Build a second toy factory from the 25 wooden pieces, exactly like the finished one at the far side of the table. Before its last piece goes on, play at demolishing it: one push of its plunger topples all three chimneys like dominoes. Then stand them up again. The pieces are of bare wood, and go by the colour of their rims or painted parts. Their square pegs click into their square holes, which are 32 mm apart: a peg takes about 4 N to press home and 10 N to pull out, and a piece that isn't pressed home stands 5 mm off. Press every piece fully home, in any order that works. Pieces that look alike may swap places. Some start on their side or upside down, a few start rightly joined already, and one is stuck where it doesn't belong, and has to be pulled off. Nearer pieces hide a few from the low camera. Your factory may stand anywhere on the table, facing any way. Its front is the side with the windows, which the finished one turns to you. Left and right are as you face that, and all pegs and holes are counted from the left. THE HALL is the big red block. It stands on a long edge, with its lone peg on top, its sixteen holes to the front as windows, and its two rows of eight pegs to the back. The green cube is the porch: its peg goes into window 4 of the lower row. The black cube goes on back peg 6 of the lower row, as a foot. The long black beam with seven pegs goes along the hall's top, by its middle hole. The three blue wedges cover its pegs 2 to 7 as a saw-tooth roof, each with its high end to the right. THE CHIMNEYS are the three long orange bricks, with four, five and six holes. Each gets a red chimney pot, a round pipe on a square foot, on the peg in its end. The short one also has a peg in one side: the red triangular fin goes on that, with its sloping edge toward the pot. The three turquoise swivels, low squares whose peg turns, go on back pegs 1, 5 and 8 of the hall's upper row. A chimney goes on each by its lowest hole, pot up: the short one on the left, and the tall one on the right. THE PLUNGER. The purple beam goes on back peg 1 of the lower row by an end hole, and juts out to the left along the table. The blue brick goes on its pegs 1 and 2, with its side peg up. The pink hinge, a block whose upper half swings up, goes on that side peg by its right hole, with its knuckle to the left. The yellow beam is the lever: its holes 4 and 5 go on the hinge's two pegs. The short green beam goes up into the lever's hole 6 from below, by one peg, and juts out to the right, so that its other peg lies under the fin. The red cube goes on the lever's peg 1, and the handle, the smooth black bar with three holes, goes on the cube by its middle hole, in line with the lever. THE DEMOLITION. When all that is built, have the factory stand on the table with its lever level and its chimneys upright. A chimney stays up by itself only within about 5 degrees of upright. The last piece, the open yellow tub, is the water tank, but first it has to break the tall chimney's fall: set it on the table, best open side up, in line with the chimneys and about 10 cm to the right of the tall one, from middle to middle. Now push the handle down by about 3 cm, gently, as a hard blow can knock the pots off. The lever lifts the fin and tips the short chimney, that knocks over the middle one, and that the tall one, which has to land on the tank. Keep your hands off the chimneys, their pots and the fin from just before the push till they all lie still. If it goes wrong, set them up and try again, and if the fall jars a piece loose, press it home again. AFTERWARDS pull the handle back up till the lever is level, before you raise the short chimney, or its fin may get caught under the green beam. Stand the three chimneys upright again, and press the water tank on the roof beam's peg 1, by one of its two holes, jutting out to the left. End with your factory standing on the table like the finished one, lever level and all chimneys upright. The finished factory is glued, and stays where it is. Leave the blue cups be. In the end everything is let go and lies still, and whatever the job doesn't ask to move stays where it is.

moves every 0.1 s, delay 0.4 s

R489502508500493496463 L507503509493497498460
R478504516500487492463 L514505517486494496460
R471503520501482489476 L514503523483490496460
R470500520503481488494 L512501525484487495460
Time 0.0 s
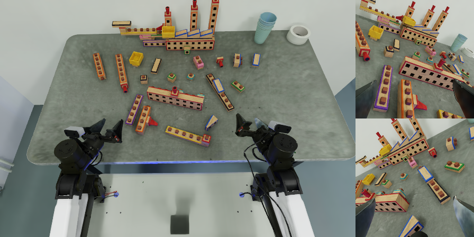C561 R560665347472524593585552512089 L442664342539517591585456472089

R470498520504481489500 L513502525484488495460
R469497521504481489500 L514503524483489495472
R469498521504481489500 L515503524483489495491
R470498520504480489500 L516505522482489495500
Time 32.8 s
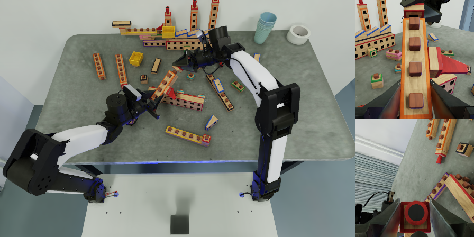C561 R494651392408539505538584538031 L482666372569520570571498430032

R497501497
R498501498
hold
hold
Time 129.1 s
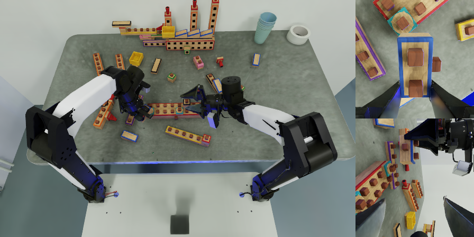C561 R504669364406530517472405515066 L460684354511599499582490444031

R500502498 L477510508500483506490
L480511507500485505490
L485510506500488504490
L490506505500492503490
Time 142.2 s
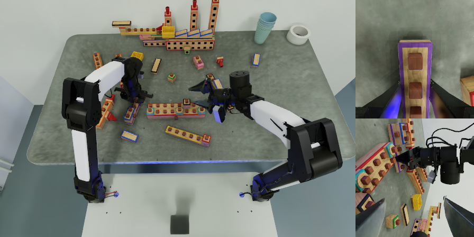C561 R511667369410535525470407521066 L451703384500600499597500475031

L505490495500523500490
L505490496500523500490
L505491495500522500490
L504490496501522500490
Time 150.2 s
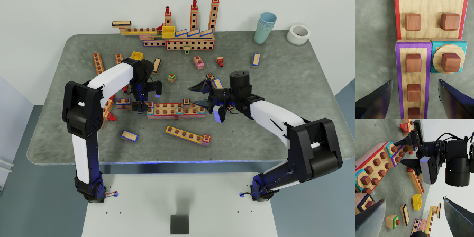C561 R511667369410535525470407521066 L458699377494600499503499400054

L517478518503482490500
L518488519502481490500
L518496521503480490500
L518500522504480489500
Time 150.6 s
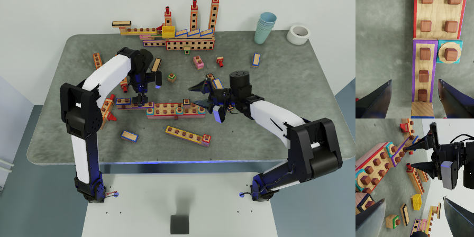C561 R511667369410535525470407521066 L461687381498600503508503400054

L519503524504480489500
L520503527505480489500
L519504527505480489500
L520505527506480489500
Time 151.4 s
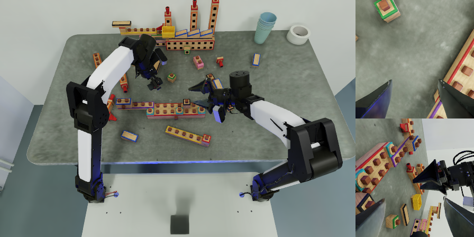C561 R511667369410535525470407521066 L473682396517597517551506414054

L513515519504487493500
L509513517503490495500
L507513515503492496500
L506514513502493497500
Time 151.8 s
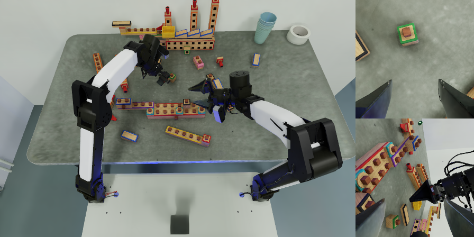C561 R511667369410535525470407521066 L480685406525592531572504431054

L504511511502494498500
L504510509502495499500
L503509509502496499500
L503510508501496499500
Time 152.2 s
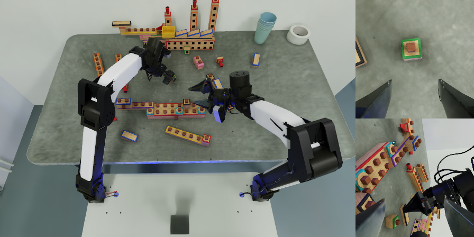C561 R511667369410535525470407521066 L484690411527589537580500440054

L502510508501496499500
L502509508502496499500
L502506507502497499500
L500505505
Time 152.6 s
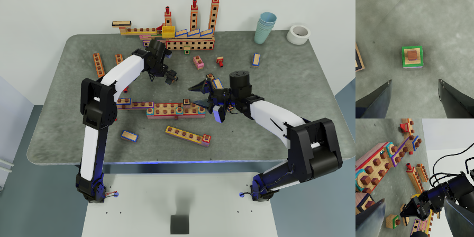C561 R511667369410535525470407521066 L486692413528588539583499444054

L499505503
L499504503
L499504503
L499504503
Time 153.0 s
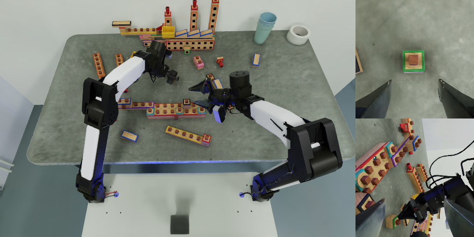C561 R511667369410535525470407521066 L486694415528587541585498447054

L499503502
hold
hold
hold
hold
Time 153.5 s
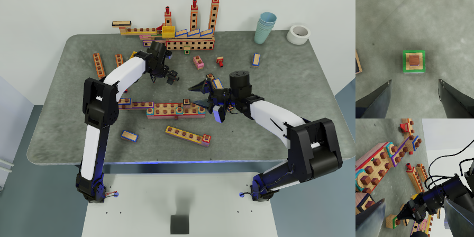C561 R511667369410535525470407521066 L486695415528587541585498447054

L503510504
L506516507
L506517509
L504508506
L504504506
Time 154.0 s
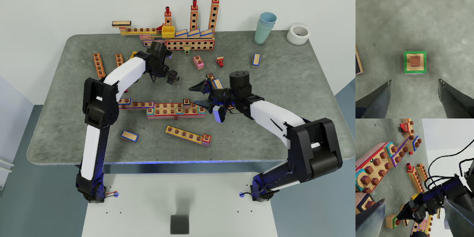C561 R511667369410535525470407521066 L486695416527587542585499447054

L504504506
L504507505501500501500
L503506504
L503505504
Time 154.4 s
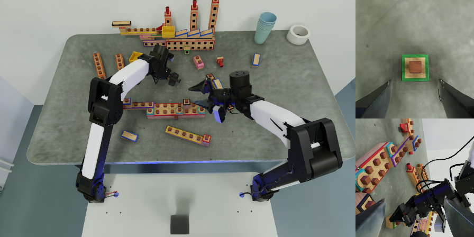C561 R511667369410535525470407521066 L488701418527587541585498447054

L503504505
L503505505
L502503503
L501500502
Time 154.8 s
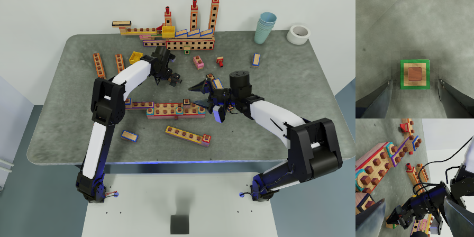C561 R511667369410535525470407521066 L489703419526587541585499448054

L501498502
L500499501500500500460
L500500500500500500460
L500500500500500500460
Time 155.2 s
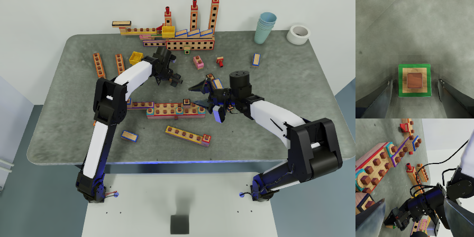C561 R511667369410535525470407521066 L490706420526587541585500447054

L500499500500500500470
L500499500500500500470
L500499500500500500470
hold
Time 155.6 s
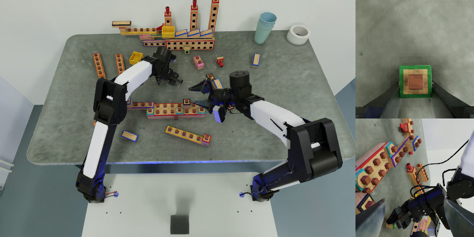C561 R511667369410535525470407521066 L490705421526587542585500447031

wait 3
L499483496
L497466492
L493453481500497500490
L491449473501496499490
L489463466500495499490
L489475466500496500490
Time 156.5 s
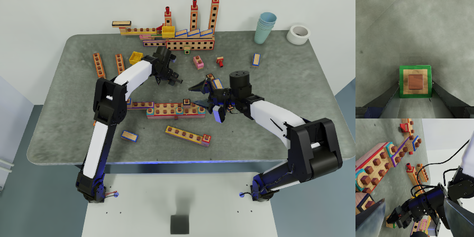C561 R511667369410535525470407521066 L489704420526588541585500447031

L488480468500495500490
L493485481501497499490
L493489480501497499490
L490493472501496500490
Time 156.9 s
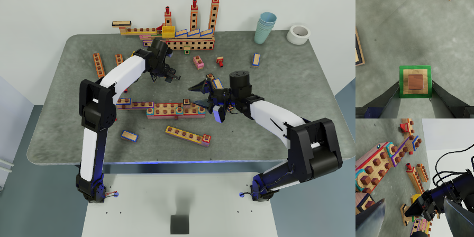C561 R511667369410535525470407521066 L486688409524587542587499451031

L487490465501495500490
L493489479502496499490
L493493479502496499490
L490497472501495499490
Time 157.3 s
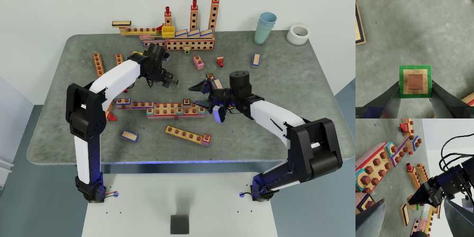C561 R511667369410535525470407521066 L483684399522588542589499454031

L486495465501495499490
L492493479502496499490
L492496478502496499490
L489499472501495500490
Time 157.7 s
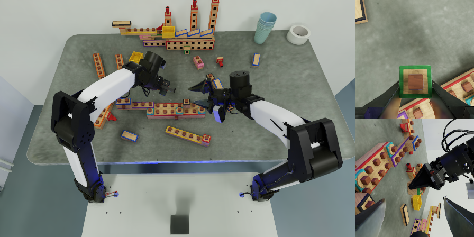C561 R511667369410535525470407521066 L480682388520588543591500459031

L486498465501495500490
L492497478502496499490
L491502479502496499490
L490507474501496499490
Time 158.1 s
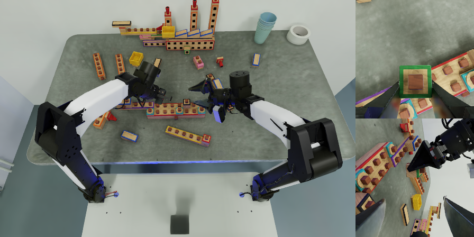C561 R511667369410535525470407521066 L476682377518588544593500463031

L487509467501495500490
L493504479502496499490
L493509482502496499490
L492515481502496499490
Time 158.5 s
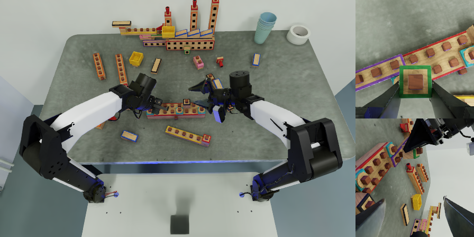C561 R511667369410535525470407521066 L473683367516588545595500468031

L490518478501496500490
L494512486502497499490
L496511492502497499490
L497511495502498499490
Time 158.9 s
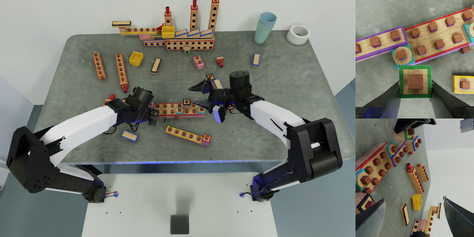C561 R511667369410535525470407521066 L469687357514588546596500472031

L497511496
L498508498
L499505499502499499490
L499505498
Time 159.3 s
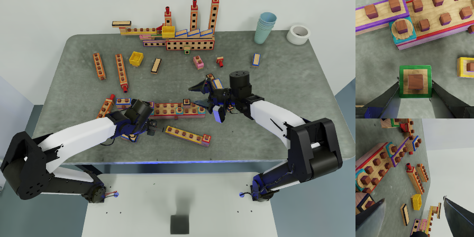C561 R511667369410535525470407521066 L468693351512588546597500474031

L499505498
L498505498
L498505499502498500490
L498503499
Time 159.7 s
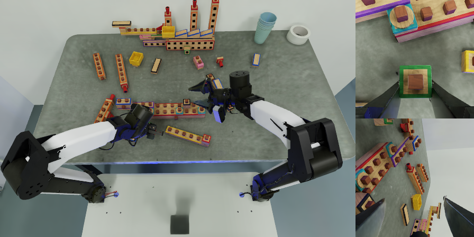C561 R511667369410535525470407521066 L467698349512588546597500475031

L499501501
hold
L499498501
L499498501
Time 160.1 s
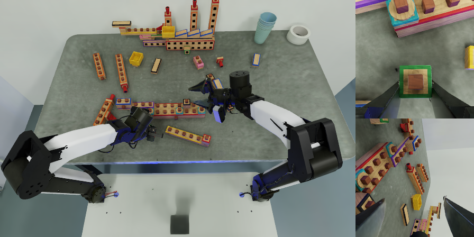C561 R511667369410535525470407521066 L467700348512588546597500476031

L499498501
hold
hold
hold
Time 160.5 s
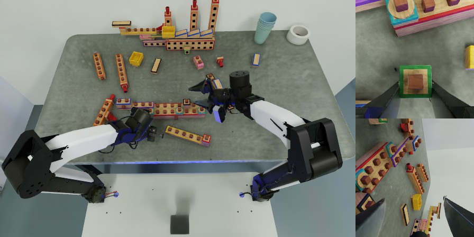C561 R511667369410535525470407521066 L467701348512588547597500476031

hold
hold
L500504500
L500508500
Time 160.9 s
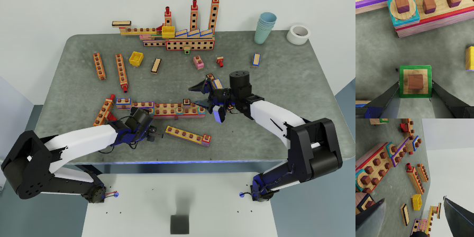C561 R511667369410535525470407521066 L467700348512587548597500477031

L500509500
L500508500
L500508500500501499490
L499509500
L500507500
L502504500
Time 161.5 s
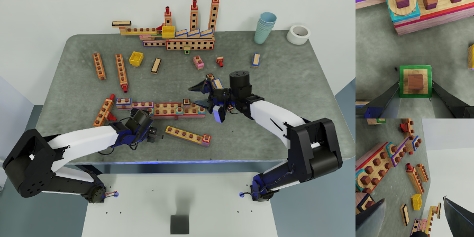C561 R511667369410535525470407521066 L467703348512587548597500477031

L502502500
L501502499
L501501499
hold
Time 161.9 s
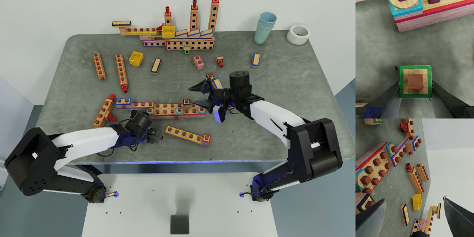C561 R511667369410535525470407521066 L466705348512587548597499477031

hold
hold
L500501499500500500524
L500501499500500500524
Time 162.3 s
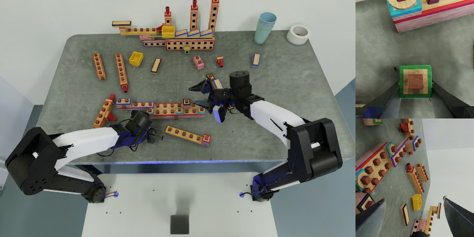C561 R511667369410535525470407521066 L466705348512587548597499476031

L500501499500500500521
hold
hold
hold
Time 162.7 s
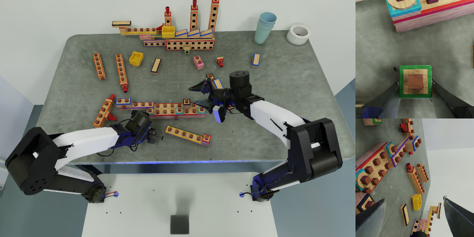C561 R511667369410535525470407521066 L466705348513587548597499476033

hold
L499484497500501500500
L499468494500502500500
L501461498498509502530
L502466502497515504530
L504475506496520505518
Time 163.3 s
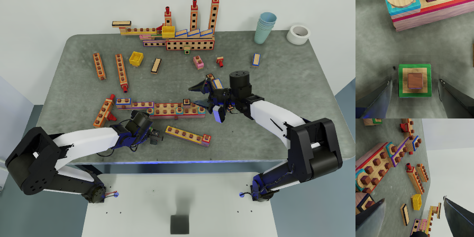C561 R511667369410535525470407521066 L466705347513587548597499476054

L506480509496521505500
L508486511497522505500
L508490511497522505500
L508493512497522505500
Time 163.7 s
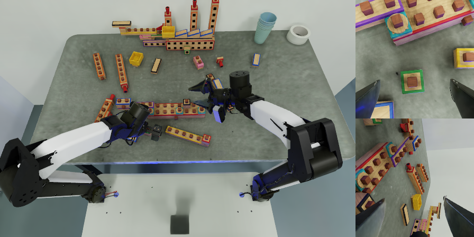C561 R511667369410535525470407521066 L467692349517587545594500465083

L508495512497522504500
L508496512497522504500
L508497512497522504500
L509497512497522504500
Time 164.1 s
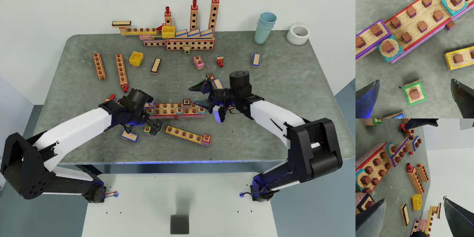C561 R511667369410535525470407521066 L470686353522590538584502445084

L509498511497522504500
L508498511496523504500
L508499510496523503500
L508502510496522503500
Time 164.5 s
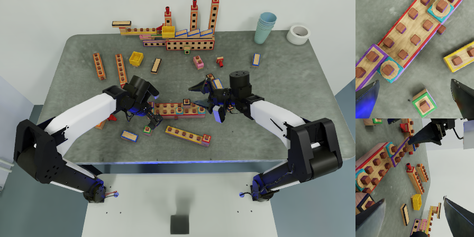C561 R511667369410535525470407521066 L473685359526592529567504426084

L508505510496522503500
L508509510496522504500
L507511509496521503500
L505509504497515502500
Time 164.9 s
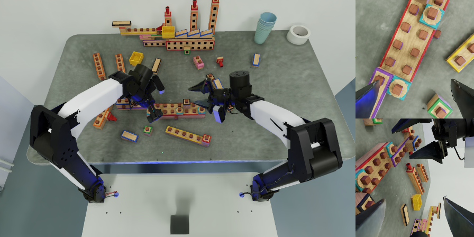C561 R511667369410535525470407521066 L475684365528594519546504411084

L504509502497510501500
L505508501497508500500
L505509501497507500500
L505508500498507500500
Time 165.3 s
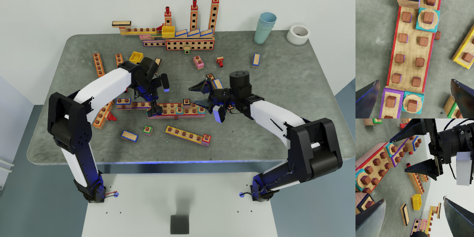C561 R511667369410535525470407521066 L478687371527596508520502402084

L504507500498506500500
L504508500498506500500
L504508500497505500500
L504506500497505500500
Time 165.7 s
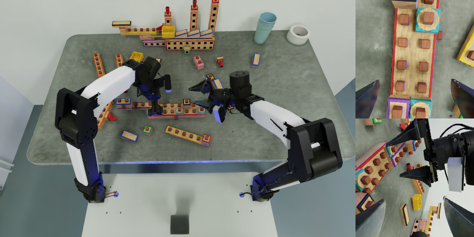C561 R511667369410535525470407521066 L480690373526596504511502401084

L503503498498503499500
L502502497
L502501496
L502500496
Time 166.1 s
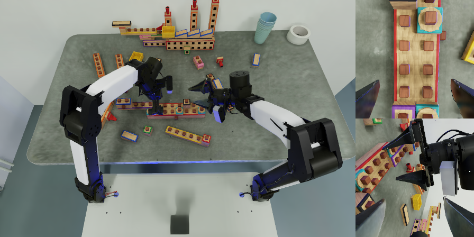C561 R511667369410535525470407521066 L481692374525597503505501400084

L501500496
L501500496
L501500497
hold
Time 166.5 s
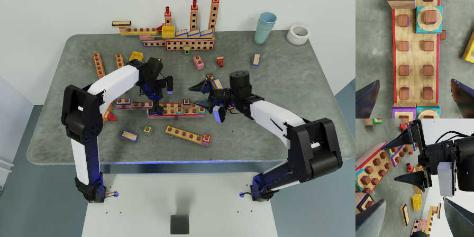C561 R511667369410535525470407521066 L481693374525597502504501400084

hold
hold
L502510500
L504517500
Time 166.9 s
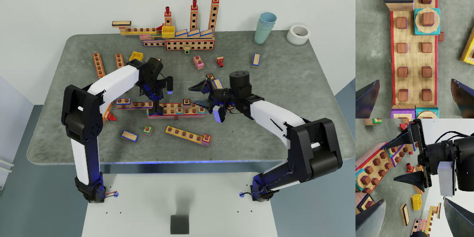C561 R511667369410535525470407521066 L481693374526597501503500400084

L505520501499500500500
L504513502
L504511502
L503511501
L503512501
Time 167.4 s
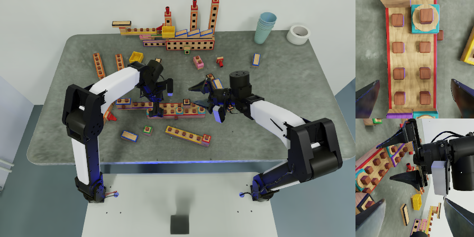C561 R511667369410535525470407521066 L481697373526597499503499400084

L503511501
L503510501
L503510501
L502510501499499501500
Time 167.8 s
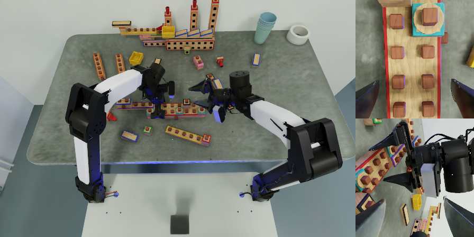C561 R511667369410535525470407521066 L482700373526597499502498400084

L501508501
L501504501
L500501501
L500501502500499500460
